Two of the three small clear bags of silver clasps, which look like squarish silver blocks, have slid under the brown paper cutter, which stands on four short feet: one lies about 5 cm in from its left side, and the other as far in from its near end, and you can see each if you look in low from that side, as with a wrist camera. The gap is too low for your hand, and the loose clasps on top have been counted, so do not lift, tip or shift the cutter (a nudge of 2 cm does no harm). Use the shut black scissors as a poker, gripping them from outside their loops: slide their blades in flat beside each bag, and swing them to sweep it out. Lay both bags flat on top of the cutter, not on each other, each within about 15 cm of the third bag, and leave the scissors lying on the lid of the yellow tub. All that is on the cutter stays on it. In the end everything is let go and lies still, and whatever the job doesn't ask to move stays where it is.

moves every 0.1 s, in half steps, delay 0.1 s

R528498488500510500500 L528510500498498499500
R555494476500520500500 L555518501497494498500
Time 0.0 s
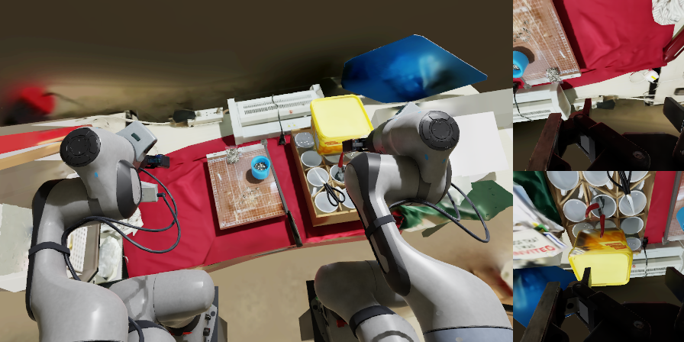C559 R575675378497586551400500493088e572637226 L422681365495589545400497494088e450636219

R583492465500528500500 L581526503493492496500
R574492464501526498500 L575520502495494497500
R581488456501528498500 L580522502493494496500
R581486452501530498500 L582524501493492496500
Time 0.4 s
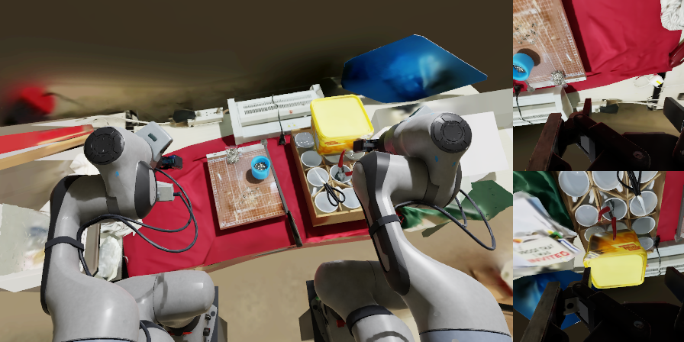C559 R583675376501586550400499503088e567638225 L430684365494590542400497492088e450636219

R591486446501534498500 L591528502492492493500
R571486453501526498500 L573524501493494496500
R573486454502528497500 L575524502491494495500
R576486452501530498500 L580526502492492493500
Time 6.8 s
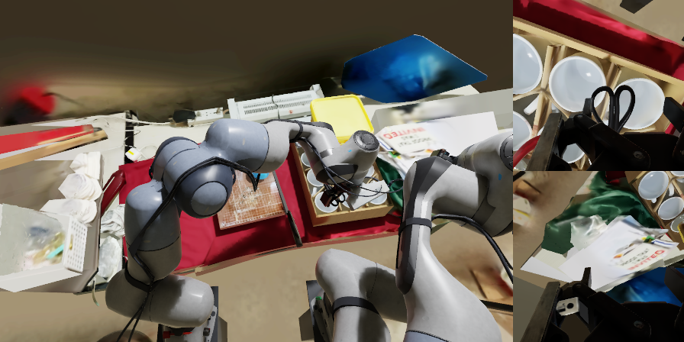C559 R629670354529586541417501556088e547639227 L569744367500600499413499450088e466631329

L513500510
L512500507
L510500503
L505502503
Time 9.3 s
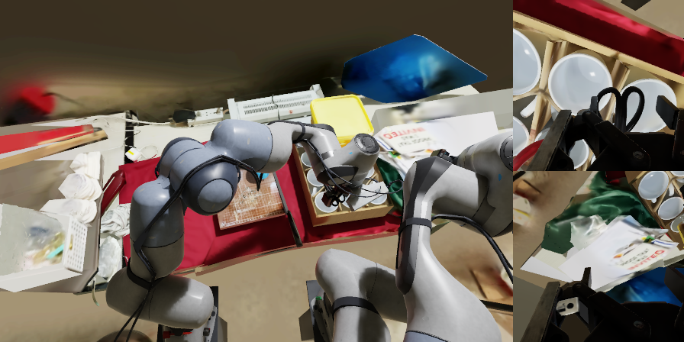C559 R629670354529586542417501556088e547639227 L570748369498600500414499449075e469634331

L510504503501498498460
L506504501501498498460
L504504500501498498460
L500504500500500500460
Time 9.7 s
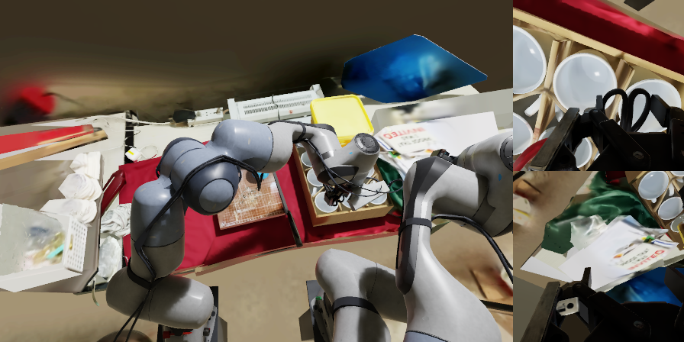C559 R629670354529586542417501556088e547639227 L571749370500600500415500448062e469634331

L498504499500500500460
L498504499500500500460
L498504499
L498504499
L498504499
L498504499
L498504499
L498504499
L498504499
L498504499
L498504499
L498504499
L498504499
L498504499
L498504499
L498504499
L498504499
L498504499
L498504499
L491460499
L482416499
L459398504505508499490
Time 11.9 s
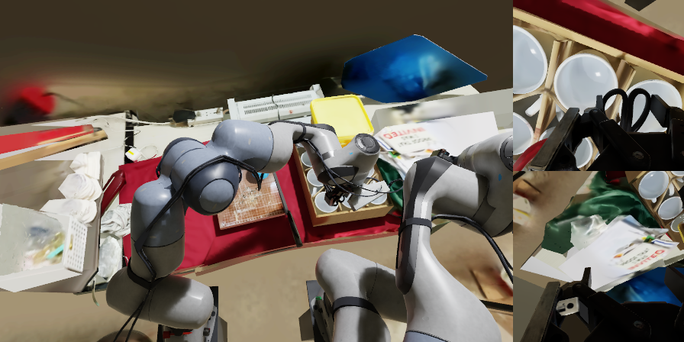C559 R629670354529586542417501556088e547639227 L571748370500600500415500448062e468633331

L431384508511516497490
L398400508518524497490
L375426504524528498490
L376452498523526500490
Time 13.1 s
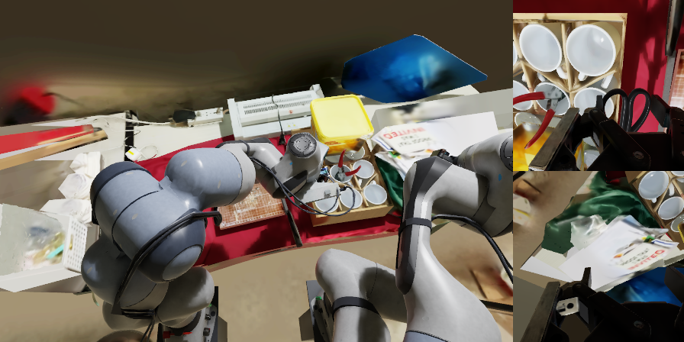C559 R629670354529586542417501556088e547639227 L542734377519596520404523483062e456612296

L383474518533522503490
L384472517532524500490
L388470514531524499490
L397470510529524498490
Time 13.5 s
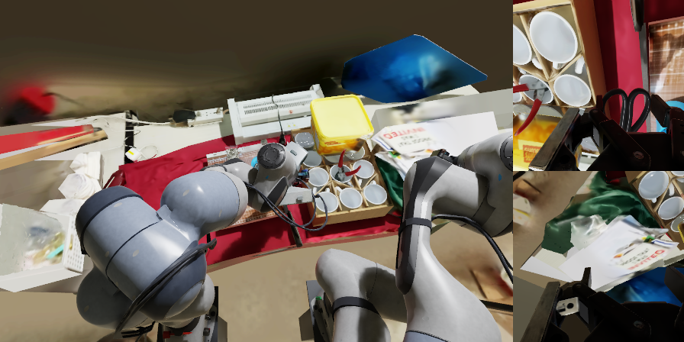C559 R629670354529586542417501556088e547639227 L527733380524592530403525498062e457610284

L396472509529524498490
L396472509530526496490
L409472505526524494490
L409472505526526494490
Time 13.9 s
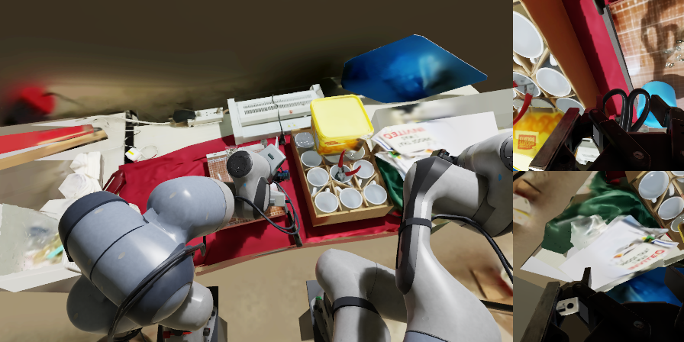C559 R629670354529586542417501556088e547639227 L513733384529587539404526514062e452610283

L410474504526530492490
L424472500524528491490
L423474506527532485490e422498487
L419472513529538482490e423500477
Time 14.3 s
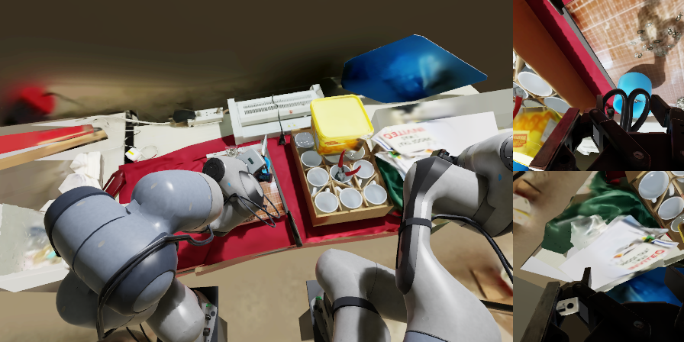C559 R629670354529586542417501556088e547639227 L499734386532584543406523526062e446609285

L428472516530536480490e429500471
L424472523535540476490e429500466
L419470532538540474490
L431464532536534474490
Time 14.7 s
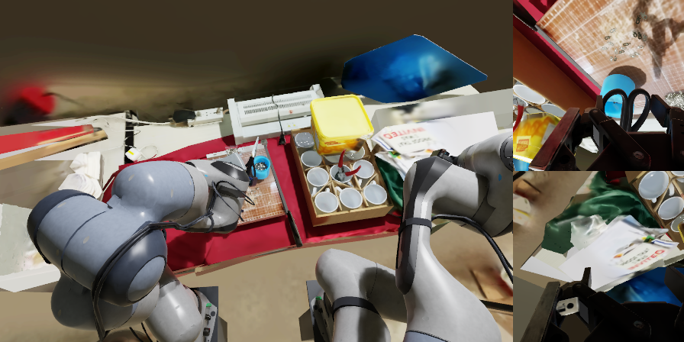C559 R629670354529586542417501556088e547639227 L488737387541580543412522542062e441609286

L430466529535530476490
L439470522534530478490
L455474514530528480490
L449482517532530481490
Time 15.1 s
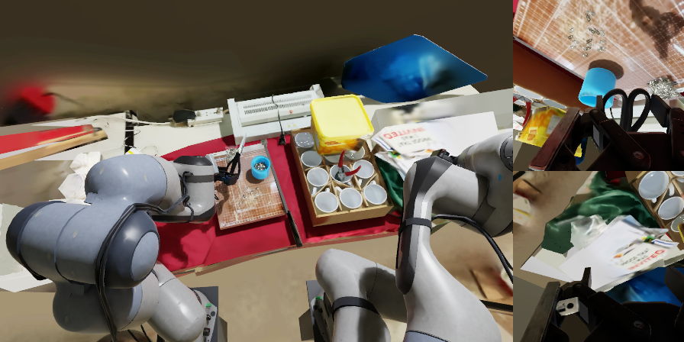C559 R629670354529586542417501556088e547639227 L474738393553571546421522558062e436610287

L444492521531532483490
L450496522529528486490
L441504531528528488490
L437506542529530489490
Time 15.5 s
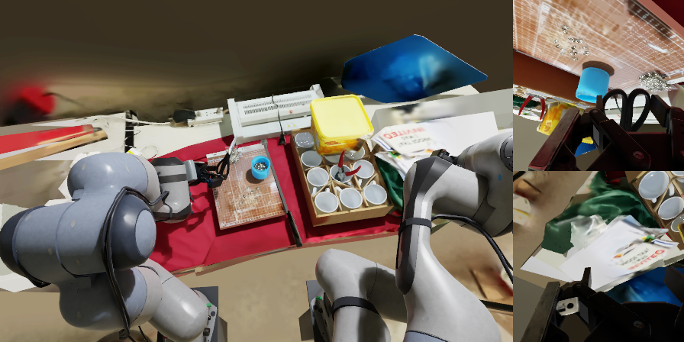C559 R629670354529586542417501556088e547639227 L465739393564562545432520570062e435610290

L445504544528528488490
L436512546529528489490
L434520547531532490490
L448516542528528491490
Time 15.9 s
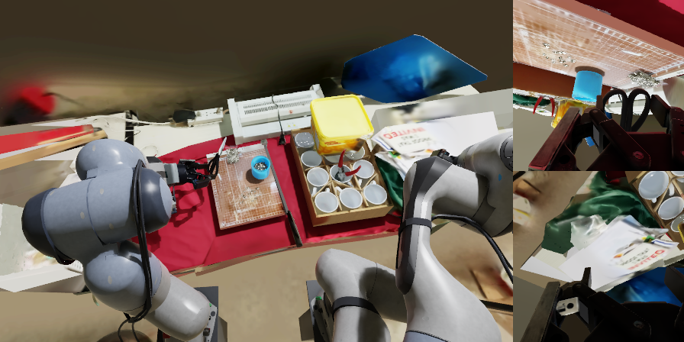C559 R629670354529586542417501556088e547639227 L455742397573554542443514581062e439613303

L450526543526524492490
L458528541523520492490
L465524540523518492490
L477510535520514493490
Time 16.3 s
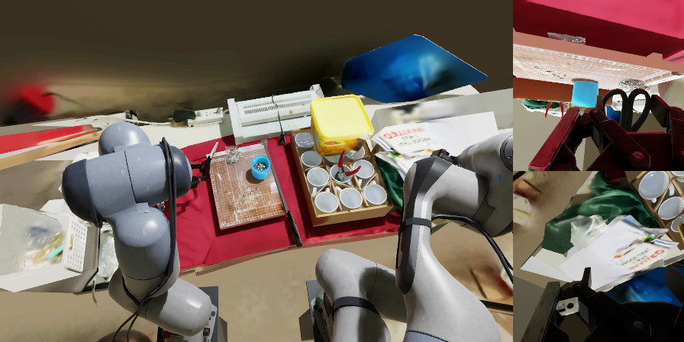C559 R629670354529586542417501556088e547639227 L446749399579549537453509588062e443620320

L485504535518512492490
L493496533519510490490
L495490532520508489490
L494488531520506489490
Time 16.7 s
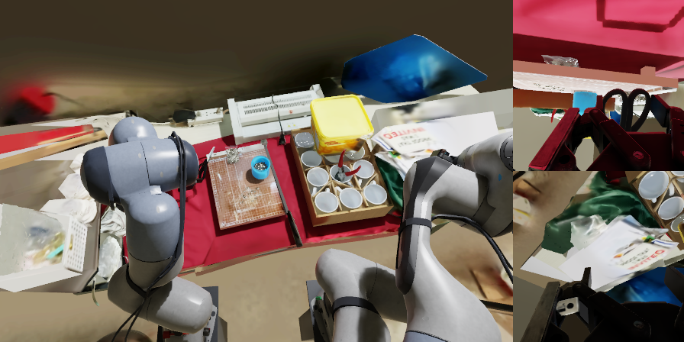C559 R629670354529586542417501556088e547639227 L442755401581548534458507590062e444627330

L495486529519504490490
L495484529519504490490
L496482530519504490490
L498482531519504490490e471514514
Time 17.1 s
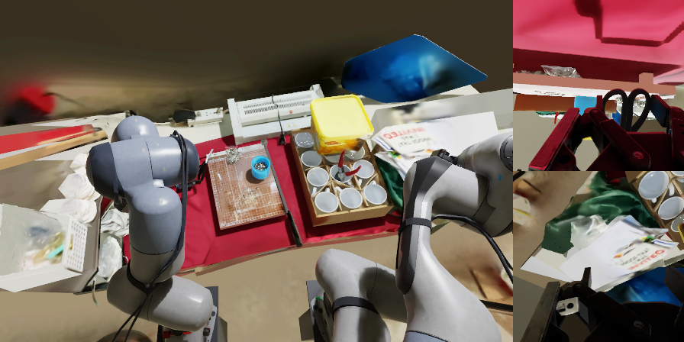C559 R629670354529586542417501556088e547639227 L441758401582547532461506592062e443631335

L498478531519504490490e472510509
L502474529519502490490
L503468527517502491490
L505464524517502491490
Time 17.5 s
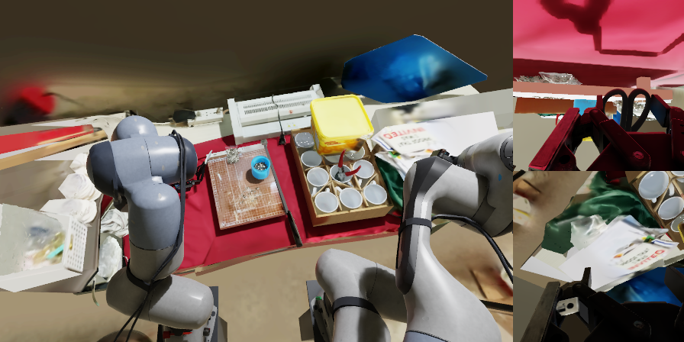C559 R629670354529586542417501556088e547639227 L439760402583546532462505592062e441633337

L508462523517500491490
L509462521517500491490
L507462520517500491490
L504466521514500492490
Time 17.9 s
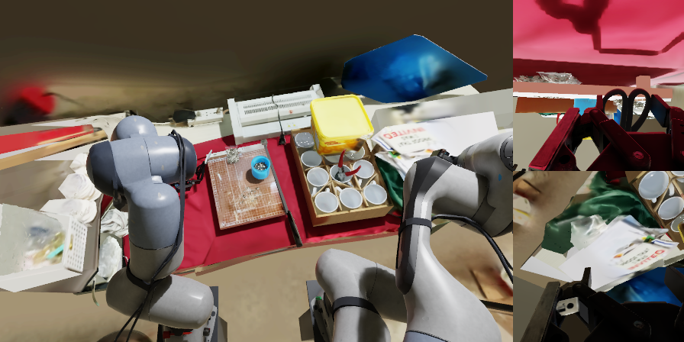C559 R629670354529586542417501556088e547639227 L440760403584545532463504593062e441634337

L502472517510498494490
L502480513506496497490
L504486509
L504490505
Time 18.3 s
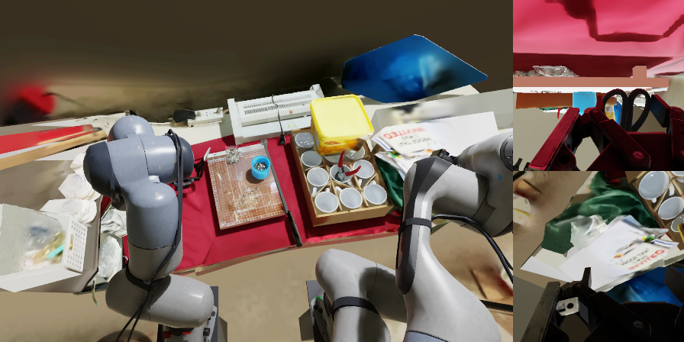C559 R629670354529586542417501556088e547639227 L440757405585541533463500593062e439634337

L504492500
L504496498
L503498495
L501500494
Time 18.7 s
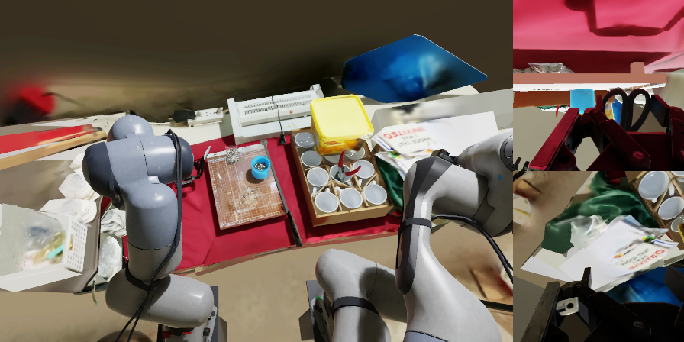C559 R629670354529586542417501556088e547639227 L440755406585540534463500593062e439633337

L500502496
L499504497
hold
hold
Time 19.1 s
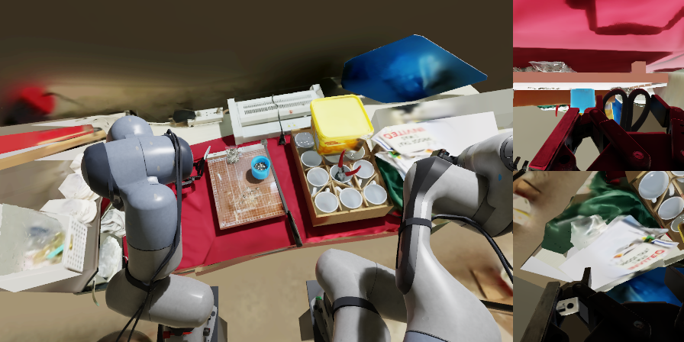C559 R629670354529586542417501556088e547639227 L440755405585540535462500593062e439633336

hold
hold
hold
L489506480494502515490
L474512457489502531490
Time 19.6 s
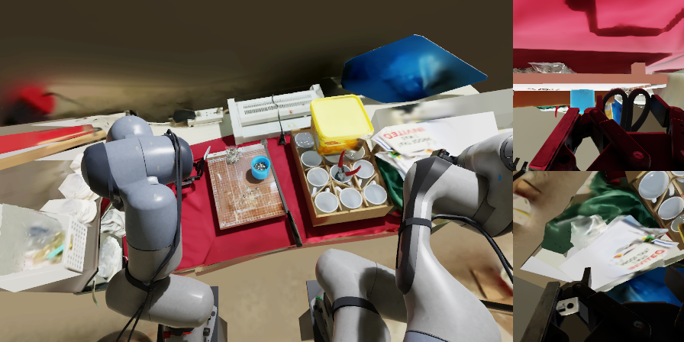C559 R629670354529586542417501556088e547639227 L440756405584541535462500592062e439632335

L466512434482504543490
L463506416480506546490
L463498412479506548490
L463498412480506546490
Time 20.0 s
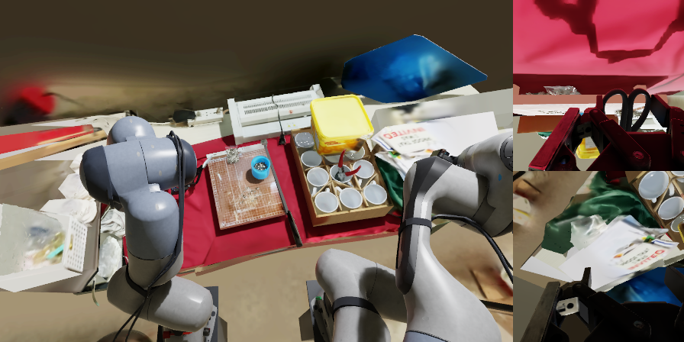C559 R629670354529586542417501556088e547639227 L434761398573561531463498593062e443627329

L462498414479504545490
L462500418479504545490e479442396
L458500420480504546490e471450398
L458498425482504547490
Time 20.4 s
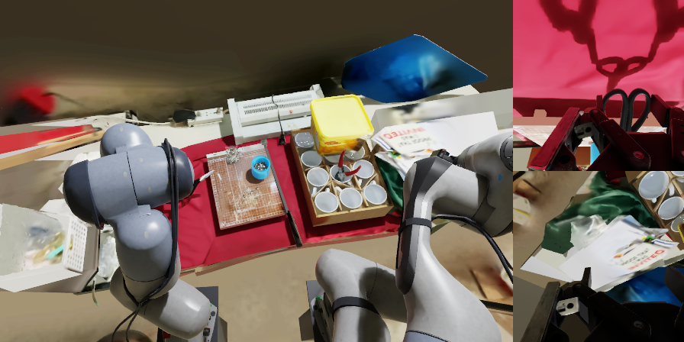C559 R629670354529586542417501556088e547639227 L427763385554581521465499593062e444618316

L459498428483504546490
L460498429483504546490
L461500431486504545490
L459500435486504545490
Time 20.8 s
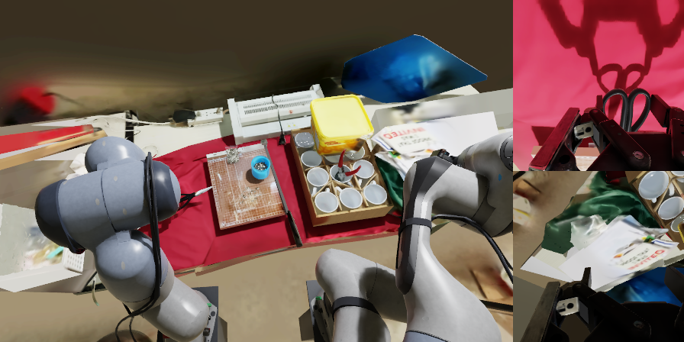C559 R629670354529586542417501556088e547639227 L419766371528596509467501594062e439613303

L463502440486504545490
L465502445487502546490
L494508466493500533490
L519516483496500523490
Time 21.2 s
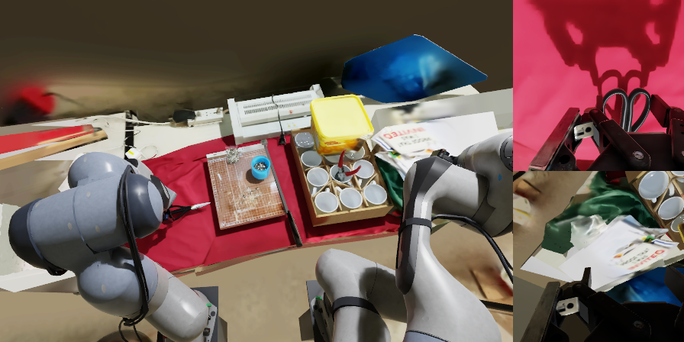C559 R629670354529586542417501556088e547639227 L416767363507600501469501595062e435611297

L550516501498498515490
L565516515496498511490
L571512525496498511490
L573512530495498513490
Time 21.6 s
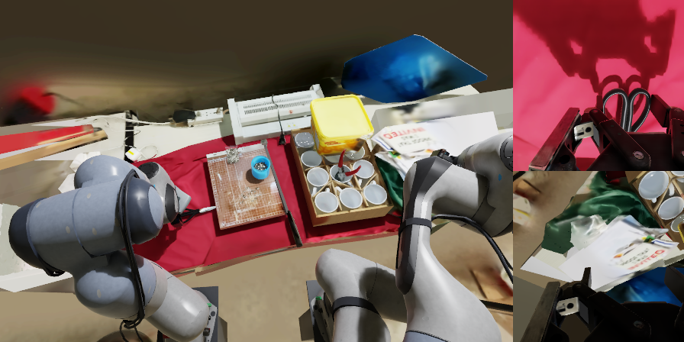C559 R629670354529586542417501556088e547639227 L426769362502600501467500595062e436611296

L566512529495494513490
L559512529493490512490
L548512532494486510490
L543512534494482510490
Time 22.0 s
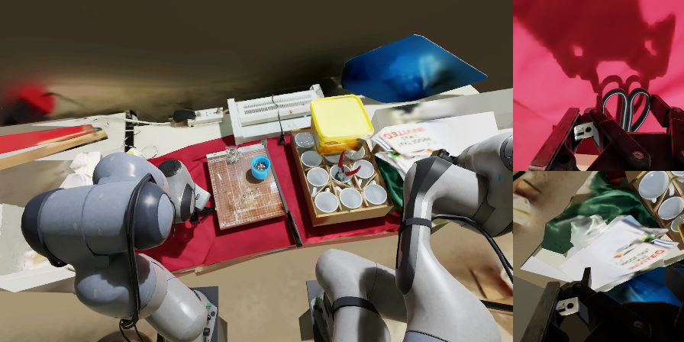C559 R629670354529586542417501556088e547639227 L440769364502600501464500593062e440611297

L535512536494482510490
L531514534494484510490
L518514536492484509490
L510514538492482509490
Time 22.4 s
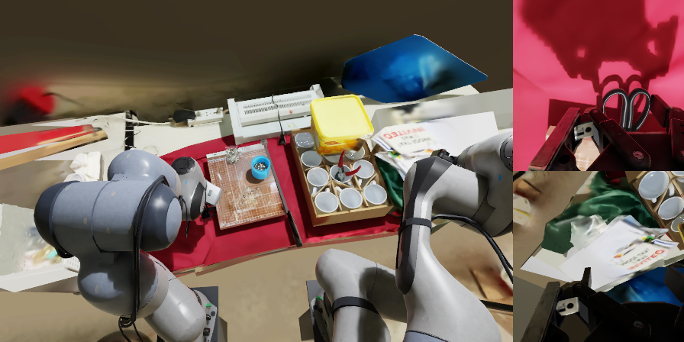C559 R629670354529586542417501556088e547639227 L449768367501600502456499590062e443611299

L494514538492472509490
L481514537492464509490
L475514532493458508490
L471514527492456507490
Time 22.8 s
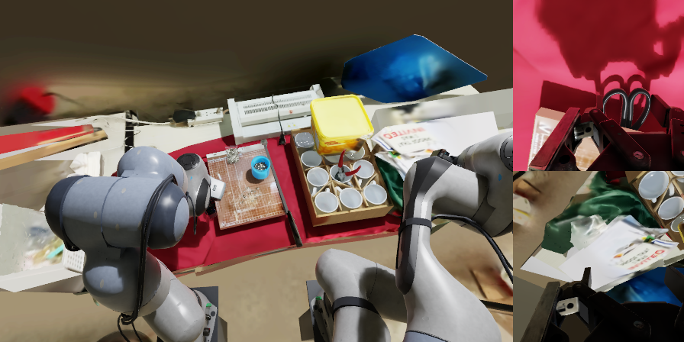C559 R629670354529586542417501556088e547639227 L450768369501600501445499584062e446612300

L467514525492454507490
L464514526492454507490
L463512527493452508490
L462512529492452509490
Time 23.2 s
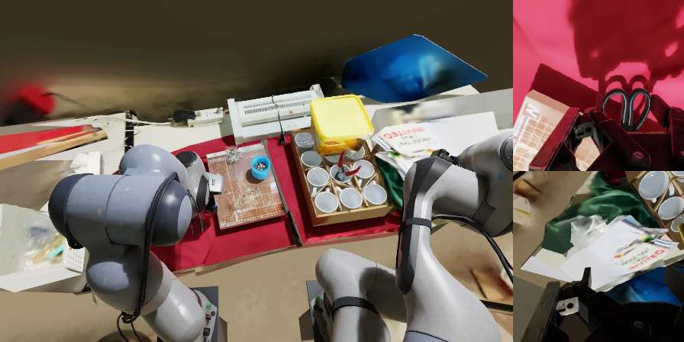C559 R629670354529586542417501556088e547639227 L448769371501600501426501567062e446612302

L464514530491452508490
L465514528492452507490
L467516529492452507490e527516541
L466516527491454508490
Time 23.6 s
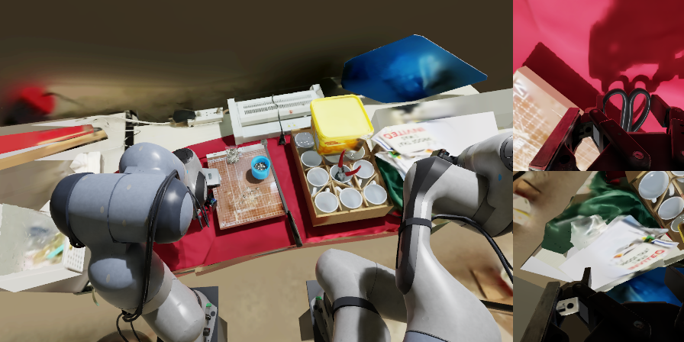C559 R629670354529586542417501556088e547639227 L446768373502600500412502548062e447613303

L466516527491452508490
L467514525492454507490
L469514526492454507490
L469514526492454507490
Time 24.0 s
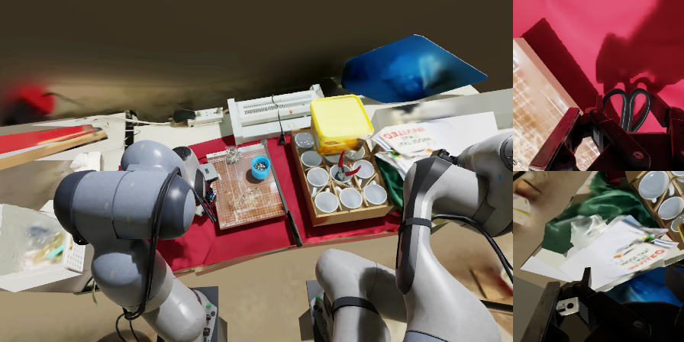C559 R629670354529586542417501556088e547639227 L444769374502600500404502529062e447613304

L471514527492452507490
L470512529493452505490
L465512528493458505490
L463512527493462505490
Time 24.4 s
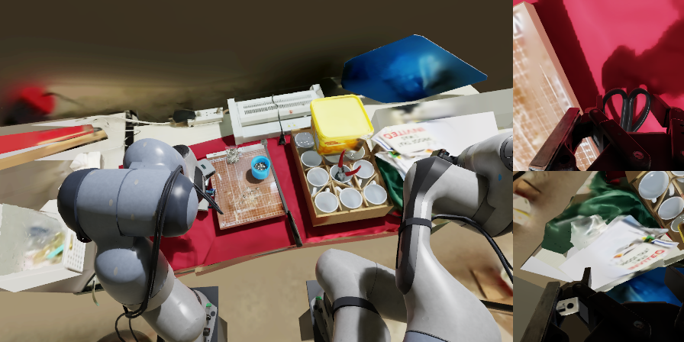C559 R629670354529586542417501556088e547639227 L443769376503600500400503504062e448614305

L451512525492474507490
L442512524492484507490
L446512522492492507490
L453512521493496505490
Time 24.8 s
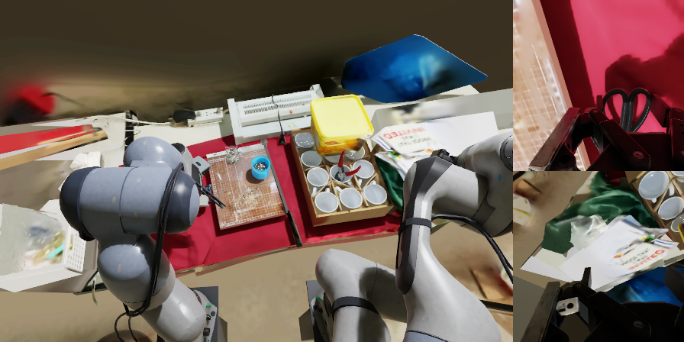C559 R629670354529586542417501556088e547639227 L438769377502600499400502493062e448614306

L464484518493498505490
L469458517493502505490
L484420504493500505490
L502388492495496501490
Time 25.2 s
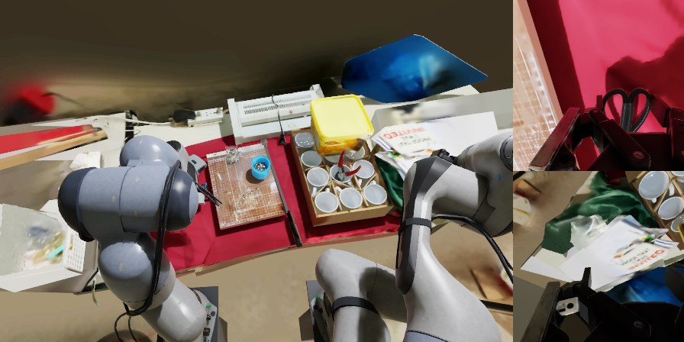C559 R629670354529586542417501556088e547639227 L435767378500600498400500493062e446614305

L530390469497488498490
L543404449499484495490
L545426434499482495490
L528452440497486498490
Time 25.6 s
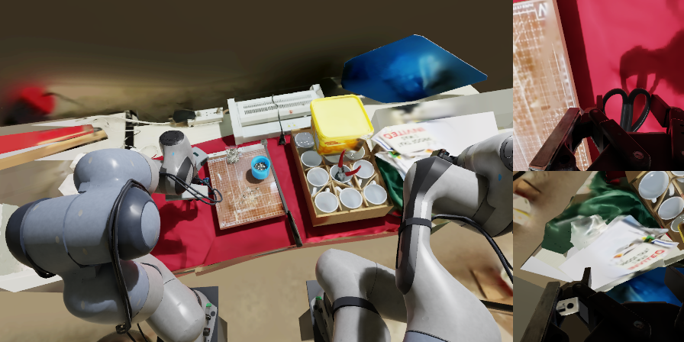C559 R629670354529586542417501556088e547639227 L441754374500600496401500488062e434610291

L517464447497488501490
L506470457497490505490
L499474465496490507490
L496474470496490507490
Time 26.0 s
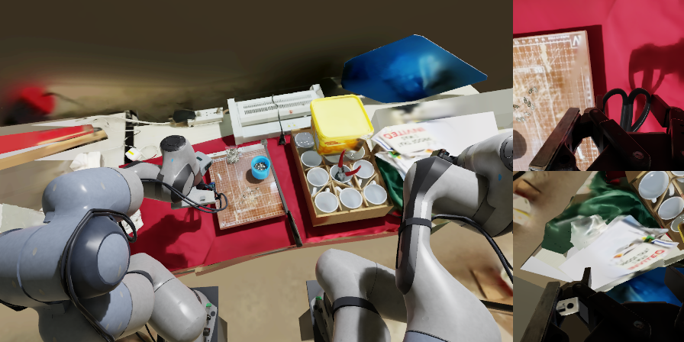C559 R629670354529586542417501556088e547639227 L448750366505600495402504482062e426611279

L491476476498492508490
L486478480498492508490e495502465
L484480484498494508490e497502468
L483480486497494510490
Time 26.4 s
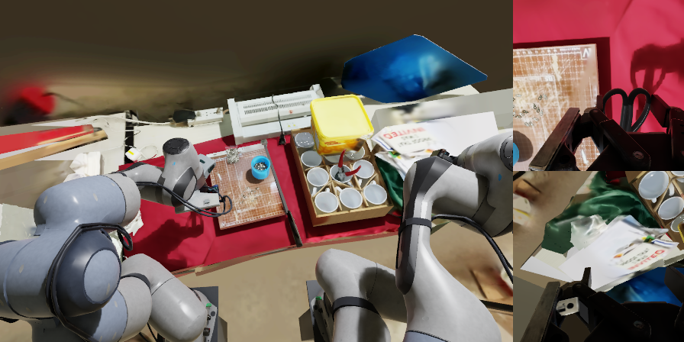C559 R629670354529586542417501556088e547639227 L451748362505600495402504479062e424611274

L485482487498494508490
L485482487496494507490
L483482490496494507490
L478484494498494508490
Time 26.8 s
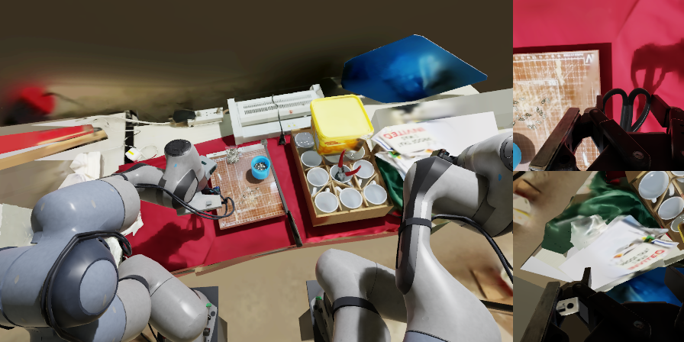C559 R629670354529586542417501556088e547639227 L452747360505600494402503478062e423611272

L476486498498494508490
L475488499498496508490
L474490501498496508490
L474488501498496508490
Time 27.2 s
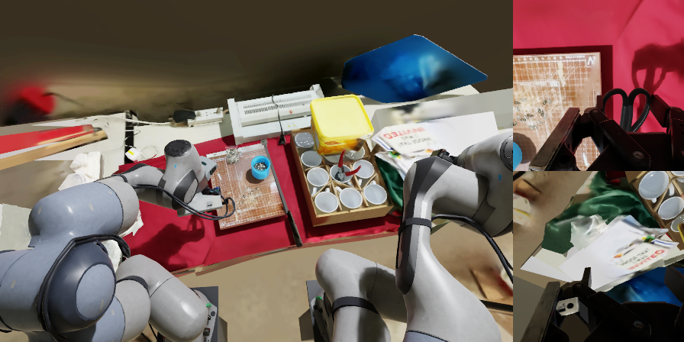C559 R629670354529586542417501556088e547639227 L453746359505600494403503477062e423612270

L476488505498498508490
L483490506
L491492508
L496496507
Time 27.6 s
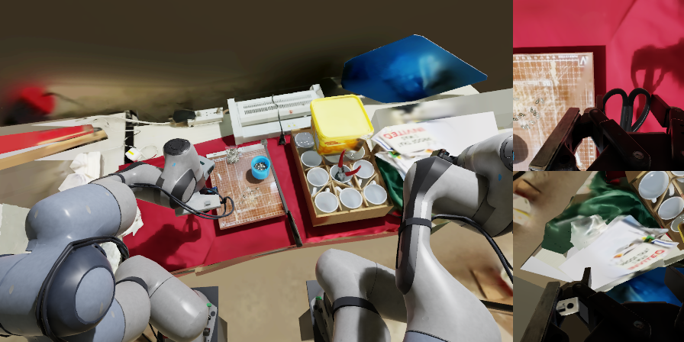C559 R629670354529586542417501556088e547639227 L450745359502600493403501476062e423612269

L498500503
hold
hold
hold
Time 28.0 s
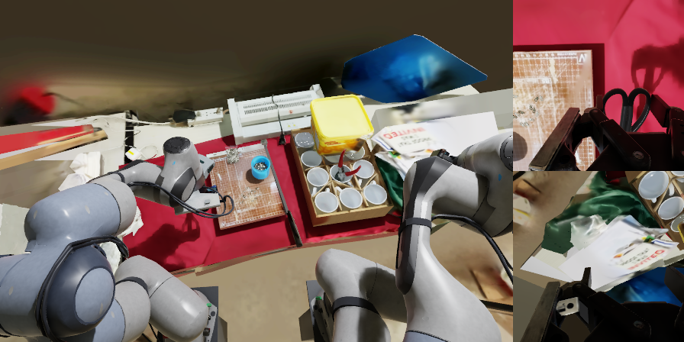C559 R629670354529586542417501556088e547639227 L449744359502600493403500476062e423612269

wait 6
L482508515500516500490
L462510529503532499490
L443514543503546499490
L434518554503554499490
L431520560503556499490
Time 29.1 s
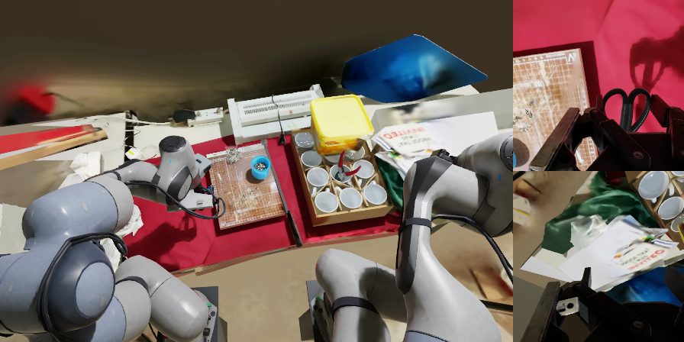C559 R629670354529586542417501556088e547639227 L445745362501600494400500490062e423612271

L435522562503558499490
L434522563504558500490
L434520563503558502490
L432520562503556502490
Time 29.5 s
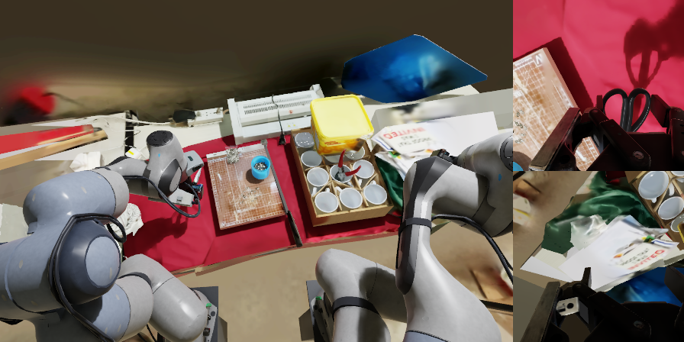C559 R629670354529586542417501556088e547639227 L435747369501600495402502518062e423611277

L433520561503556502490
L436522560504556500490
L438524559504556498490
L439528557504554498490
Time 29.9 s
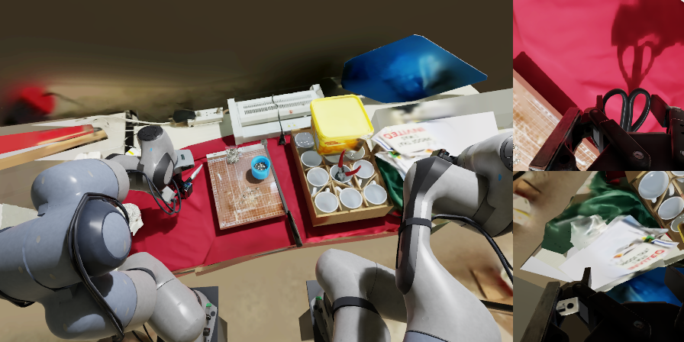C559 R629670354529586542417501556088e547639227 L425749376499600497411501546062e426611285

L439532557504554500490
L437538558505554503490
L433544556503556506490
L430552554504556509490
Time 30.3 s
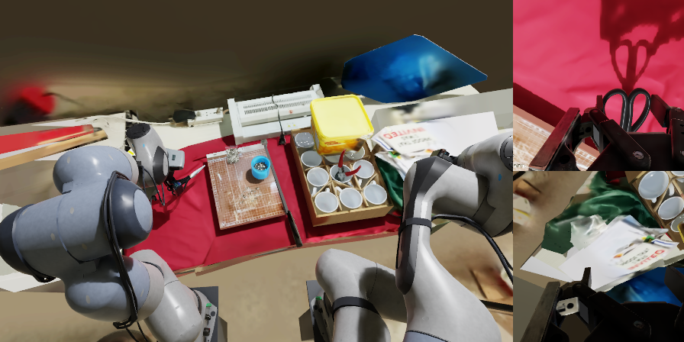C559 R629670354529586542417501556088e547639227 L419753382504600499427504569062e433611295

L424558551502556513490
L425564549502554513490
L427566546501554510490
L447562544501546505490
